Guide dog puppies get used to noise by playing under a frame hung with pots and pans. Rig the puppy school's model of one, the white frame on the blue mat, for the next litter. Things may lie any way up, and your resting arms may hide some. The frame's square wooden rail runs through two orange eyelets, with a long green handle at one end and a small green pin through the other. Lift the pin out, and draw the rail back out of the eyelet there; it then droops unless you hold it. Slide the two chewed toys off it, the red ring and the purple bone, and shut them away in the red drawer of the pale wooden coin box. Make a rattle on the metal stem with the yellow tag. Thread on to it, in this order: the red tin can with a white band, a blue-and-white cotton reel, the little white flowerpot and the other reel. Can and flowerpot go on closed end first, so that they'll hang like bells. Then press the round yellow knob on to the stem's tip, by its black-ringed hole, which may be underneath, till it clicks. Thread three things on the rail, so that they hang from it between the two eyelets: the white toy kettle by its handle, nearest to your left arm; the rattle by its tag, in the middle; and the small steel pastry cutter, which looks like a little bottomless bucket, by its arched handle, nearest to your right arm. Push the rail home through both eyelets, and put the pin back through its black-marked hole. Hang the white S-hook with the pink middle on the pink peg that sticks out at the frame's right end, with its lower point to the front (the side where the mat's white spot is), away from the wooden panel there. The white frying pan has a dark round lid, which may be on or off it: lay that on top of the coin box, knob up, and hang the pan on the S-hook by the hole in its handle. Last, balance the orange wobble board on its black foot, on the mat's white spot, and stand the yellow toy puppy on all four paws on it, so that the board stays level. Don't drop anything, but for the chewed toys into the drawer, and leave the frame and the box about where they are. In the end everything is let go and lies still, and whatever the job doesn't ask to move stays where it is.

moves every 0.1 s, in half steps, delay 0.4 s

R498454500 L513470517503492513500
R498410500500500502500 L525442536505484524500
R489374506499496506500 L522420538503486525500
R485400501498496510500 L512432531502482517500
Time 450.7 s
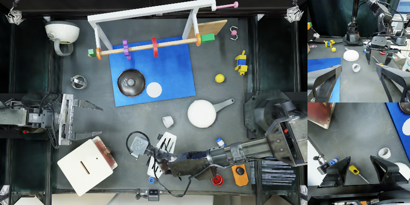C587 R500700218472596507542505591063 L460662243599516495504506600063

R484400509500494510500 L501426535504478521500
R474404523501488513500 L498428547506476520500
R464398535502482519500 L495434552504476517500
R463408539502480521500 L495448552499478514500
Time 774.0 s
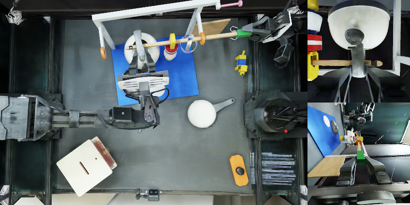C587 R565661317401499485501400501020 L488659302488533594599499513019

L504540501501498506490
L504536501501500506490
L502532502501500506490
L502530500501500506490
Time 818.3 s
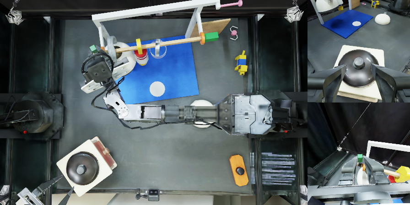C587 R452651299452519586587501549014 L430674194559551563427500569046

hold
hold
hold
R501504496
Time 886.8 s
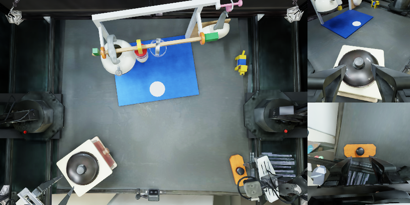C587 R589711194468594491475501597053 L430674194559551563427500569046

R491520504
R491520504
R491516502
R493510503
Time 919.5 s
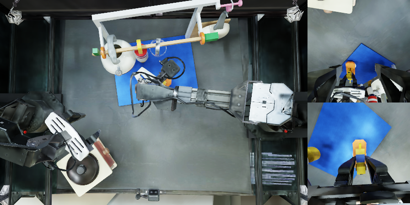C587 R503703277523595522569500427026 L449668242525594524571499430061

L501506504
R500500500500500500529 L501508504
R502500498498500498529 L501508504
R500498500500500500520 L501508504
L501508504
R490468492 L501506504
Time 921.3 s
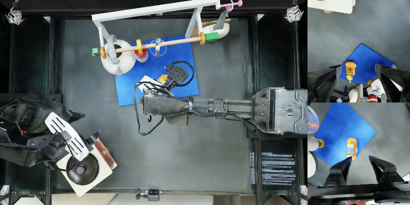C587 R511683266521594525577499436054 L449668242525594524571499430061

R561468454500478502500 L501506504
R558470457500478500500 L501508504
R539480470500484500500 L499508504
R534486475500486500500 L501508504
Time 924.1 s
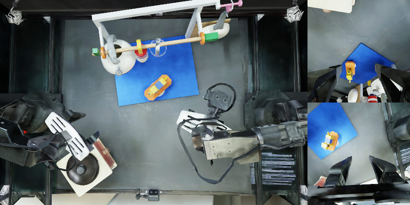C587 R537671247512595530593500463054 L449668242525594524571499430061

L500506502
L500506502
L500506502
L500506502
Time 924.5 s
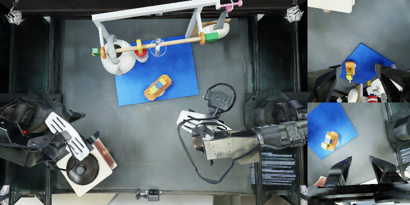C587 R537671247512595530593500463054 L449668242525594524571499430061

L500506502
L500506502
L500506502
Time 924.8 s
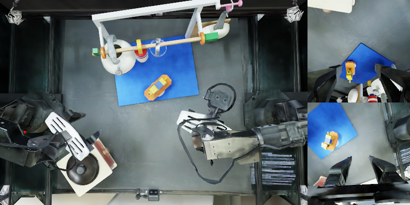C587 R537671247512595530593500463054 L449668242525594524571499430061

L500506502
L500506502
L500506502
L500506502
L500506502
L500506502
L500506502
L500506502
L500506502
L500506502
L500506502
L498506502
L500506502
done
